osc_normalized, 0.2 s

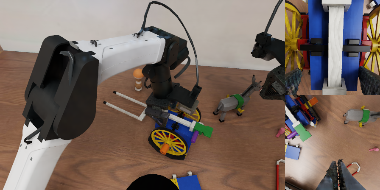R 303 -262 270, 32 13 -94, 58 -81 8, 0. L 349 -55 111, -10 -25 -96, -92 40 -1, 75. Camera -25 2 567, 70 4 -71, 9 -100 3

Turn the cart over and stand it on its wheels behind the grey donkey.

[0.000, 0.000, 0.000, 0.000, 0.000, 0.000, 1.00, -0.003, -0.003, -0.018, 0.000, 0.000, 0.000, -0.64]
